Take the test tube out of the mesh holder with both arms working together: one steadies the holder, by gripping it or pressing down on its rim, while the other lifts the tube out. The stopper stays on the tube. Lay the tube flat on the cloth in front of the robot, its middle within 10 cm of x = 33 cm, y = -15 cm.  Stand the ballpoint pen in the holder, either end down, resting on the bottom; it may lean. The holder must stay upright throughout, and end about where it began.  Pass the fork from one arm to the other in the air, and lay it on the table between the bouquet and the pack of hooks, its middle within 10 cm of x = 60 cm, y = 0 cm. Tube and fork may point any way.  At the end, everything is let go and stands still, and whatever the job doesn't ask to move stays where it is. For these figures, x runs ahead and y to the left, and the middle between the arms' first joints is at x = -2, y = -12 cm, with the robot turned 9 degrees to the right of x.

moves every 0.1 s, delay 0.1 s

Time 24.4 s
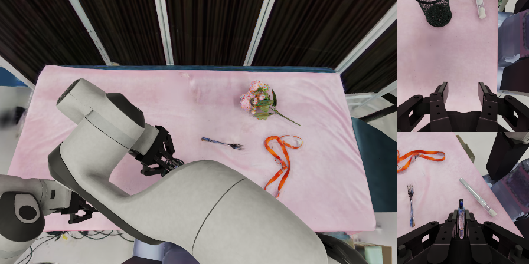C570 R482662281551582475455501411010e531580218 L422687259541591503507500400046e423550175

R495551504
R495560505
R496563506
R497553507
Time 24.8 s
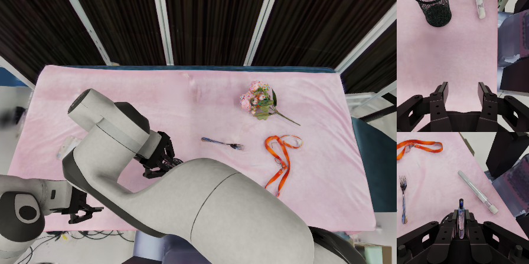C570 R481674281550583474456498410010e531583221 L422687259541591503507500400046e423550175

R498542507502501497491
R498528507502501497491
R498519507503500497491
R498512507504500497491
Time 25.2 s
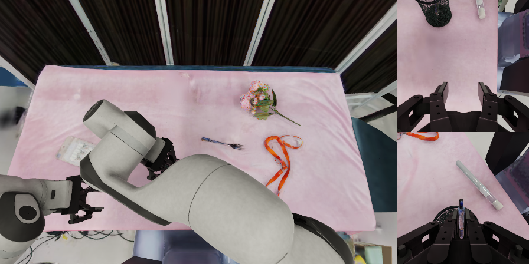C570 R481687280549582472456496410010e530588224 L422687259541591503507500400046e423550174

R498510508504500497491
R499508507504501497491
R499508506503501496491
R500507506503501496491
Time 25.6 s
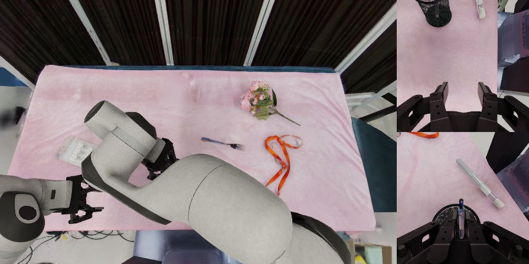C570 R480688281549583472456496410010e530589224 L422687259541591503507500400046e423550174

R500507506503501496491
R499507506503501496491
R499506506503501496491
R498505505503500497491
R497504504
R497501504
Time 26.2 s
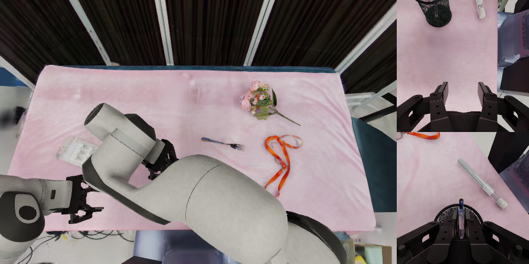C570 R481690282551582474455499410009e529590225 L422687259541591503507500400046e423550174

R498499503
R500498502
R502498501
R502498499
